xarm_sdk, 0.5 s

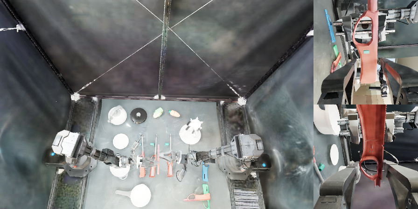R 0 -2 171, 0 100 0, -1 0 100, 38. L -42 14 174, 1 -100 -2, -2 -2 100, 38. Camera -206 45 1264, 42 -2 -91, 2 -100 3
right.set_servo_cartesian([-0.2, -2.0, 171.3, 90.2, 0.4, -179.8])
right.set_gripper_position(510)
left.set_servo_cartesian([-42.4, 13.7, 174.1, 91.3, -1.2, 0.4])
left.set_gripper_position(517)

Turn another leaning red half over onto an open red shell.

right.set_servo_cartesian([-0.2, -1.9, 171.0, 90.1, 0.5, -179.8])
right.set_gripper_position(423)
left.set_servo_cartesian([-41.4, 12.3, 174.6, 91.2, -1.3, 0.5])
left.set_gripper_position(276)
